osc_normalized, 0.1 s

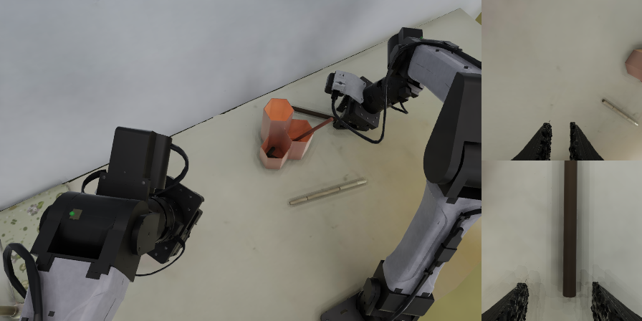R 365 -399 27, 30 35 -89, 71 -70 -3, 46. L 268 6 175, 16 -32 -94, 46 -81 35, 15. Camera 104 -2 700, 37 -19 -91, -46 -89 0

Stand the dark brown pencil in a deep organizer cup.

[0.005, 0.007, -0.016, -0.001, -0.004, -0.007, 0.03, 0.000, 0.000, 0.000, 0.000, 0.000, 0.000, 0.68]
